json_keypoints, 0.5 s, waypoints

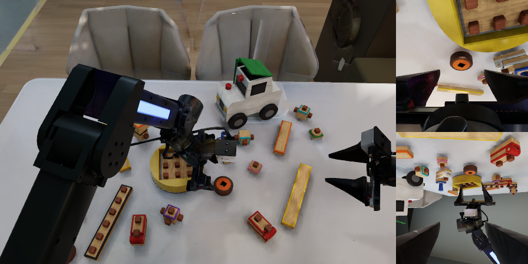R 313 -294 177, 43 80 -43, -88 48 1, 62. L 398 -55 61, -11 -50 -86, 97 -23 1, 77. Camera 5 27 702, 64 -7 -76, -11 -99 0
{"right": {"points": [261.3, -389.9, 228.3, 348.6, -313.7, 176.9, 277.0, -274.8, 177.6]}, "left": {"points": [411.2, 4.3, 163.9, 445.7, -66.4, 61.0, 351.0, -44.3, 60.1]}}

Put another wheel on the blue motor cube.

{"right": {"points": [261.3, -389.9, 228.3, 349.2, -314.1, 176.9, 276.3, -274.4, 177.6]}, "left": {"points": [404.9, -19.9, 120.6, 438.5, -90.0, 16.8, 343.2, -67.0, 16.7]}}
